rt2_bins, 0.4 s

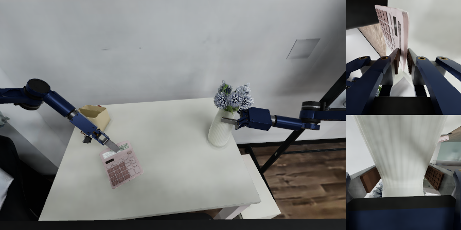R 494 -208 192, 23 97 1, -97 23 -1, 69. L 370 221 125, -31 -69 -66, 62 38 -68, 14. Base. Camera 23 -1 678, 69 -1 -73, -1 -100 0

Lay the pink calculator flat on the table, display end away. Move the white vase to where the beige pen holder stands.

0 128 128 128 128 128 128 59 133 112 120 128 129 110 255 128 128 128
